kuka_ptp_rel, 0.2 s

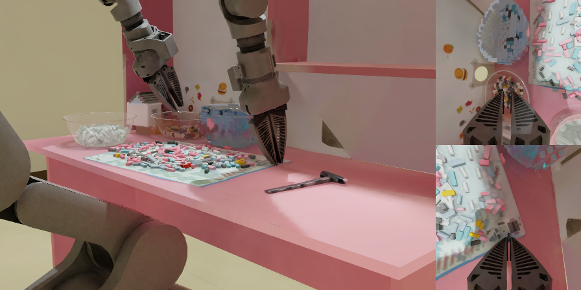R joints 12 -46 -119 -103 48 -59 21, 565 -240 17, 26 -6 -96, 94 -23 26, 6. L joints -9 48 106 -118 -46 68 -8, 601 153 95, 50 -2 -87, -86 -12 -50, 18. Camera -276 -986 258, 66 73 -19, 74 -67 0

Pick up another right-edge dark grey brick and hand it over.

R: PTP_REL {A1 0.24, A2 0.07, A3 -0.18, A4 0.01, A5 0.00, A6 0.17, A7 -0.16}
R: GRIP(4.1)
L: PTP_REL {A1 -1.11, A2 0.79, A3 -1.08, A4 -2.29, A5 -1.43, A6 1.83, A7 0.15}
L: GRIP(18.9)
